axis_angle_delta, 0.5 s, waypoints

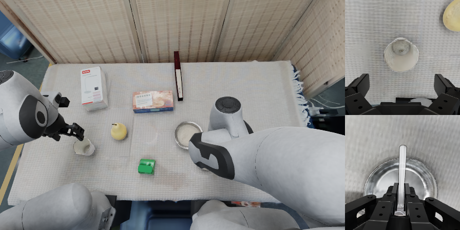R 271 -244 74, -14 -9 -99, -96 -22 16, 7. L 251 330 181, -15 -4 -99, 6 -100 3, 85. Camera 77 -85 859, 40 4 -92, 6 -100 -2

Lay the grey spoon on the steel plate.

right position: -1.2 0.6 0.5; rotation: 0.21 0.37 -0.91 1.1; gripper: 0.0
left position: 0.0 0.0 0.0; rotation: -0.82 -0.26 -0.50 0.1; gripper: 8.5
